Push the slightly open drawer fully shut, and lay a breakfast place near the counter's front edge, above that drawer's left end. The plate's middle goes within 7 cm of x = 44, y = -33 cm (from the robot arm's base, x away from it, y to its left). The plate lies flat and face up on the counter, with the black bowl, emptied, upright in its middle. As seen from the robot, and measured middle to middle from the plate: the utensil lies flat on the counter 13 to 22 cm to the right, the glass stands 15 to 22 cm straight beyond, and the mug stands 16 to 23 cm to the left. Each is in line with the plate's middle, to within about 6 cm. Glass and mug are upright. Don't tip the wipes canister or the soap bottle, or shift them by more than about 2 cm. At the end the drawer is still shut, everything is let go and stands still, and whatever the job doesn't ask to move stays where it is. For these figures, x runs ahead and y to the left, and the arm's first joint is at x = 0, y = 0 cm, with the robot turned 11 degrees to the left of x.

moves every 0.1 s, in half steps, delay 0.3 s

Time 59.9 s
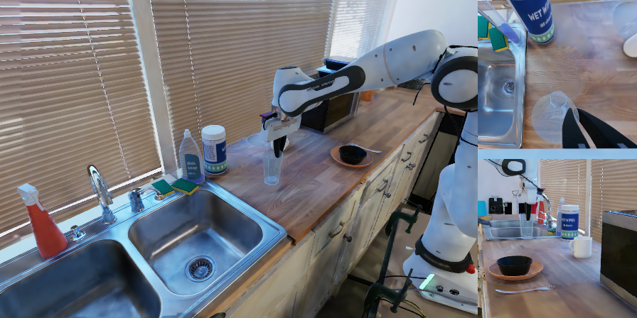C531 R534631471496600495571507570006e625535401

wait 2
R514500517
R531500538
R559502570
R578502596
R592502613
R598502620
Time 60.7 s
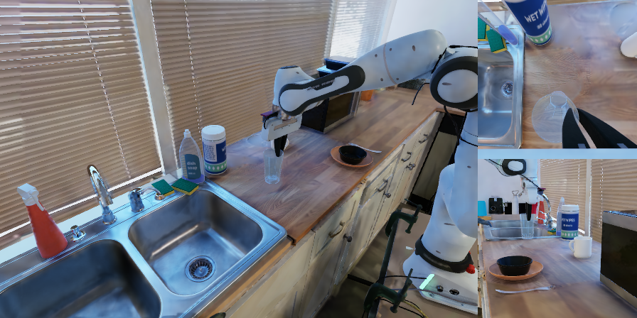C531 R537631475495600495573507568006e625535402

R596502619497494501495
R591504615497494503495
R586504612497494503495
R583504614494494504495
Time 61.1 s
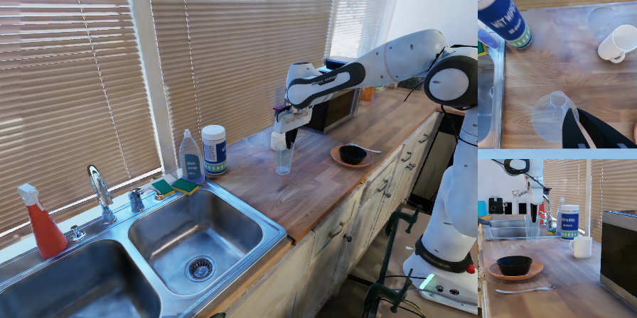C531 R553631494496600497573505568006e626536406

R582504615494494504495
R581504617496496505495
R582504620497496503495
R582506622497496503495
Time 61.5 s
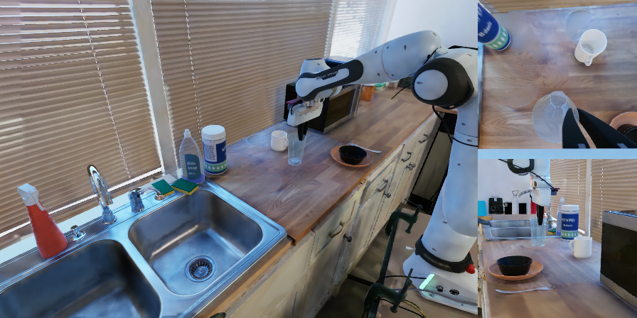C531 R568631511496600496573505568006e626538412

R582506622497494503495
R582506626497494503495
R584506627496494505495
R583506629496496505495
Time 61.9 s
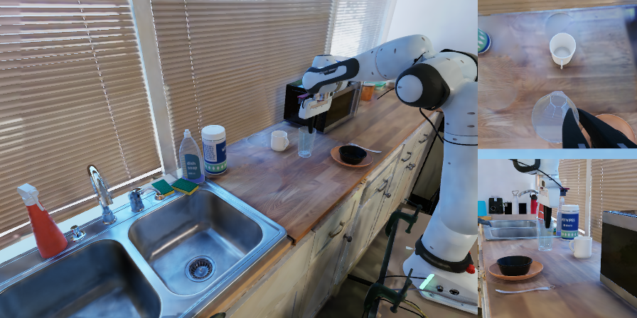C531 R583631529496600496573505568006e624543421

R578508624496496505495
R574510620498494504495
R554522601498494504495
R538534582498494504495
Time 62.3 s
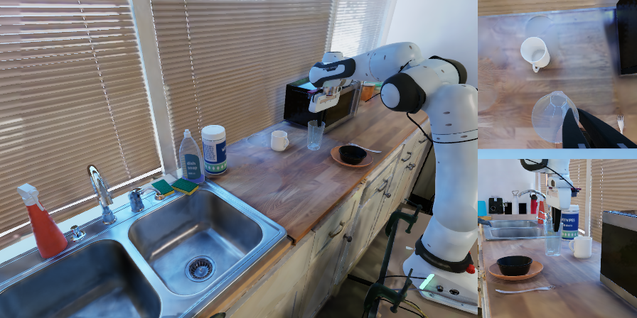C531 R598631546496600495573506568006e624551433

R514542552498494505495
R498544530498494505495
R489540515497494507495
R488532508499496508495
